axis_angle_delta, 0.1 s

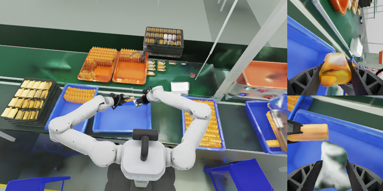R 466 70 169, 13 61 -78, 47 -73 -49, 41. L 482 144 191, 50 -71 -50, 25 -43 87, 40. Camera -189 10 1273, 55 1 -83, 5 -100 2

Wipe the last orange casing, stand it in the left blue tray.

right position: 1.1 1.1 0.1; rotation: 0.26 0.63 0.73 0.4; gripper: 0.0
left position: 0.0 0.1 0.0; rotation: -0.56 0.63 0.54 2.2; gripper: 0.0
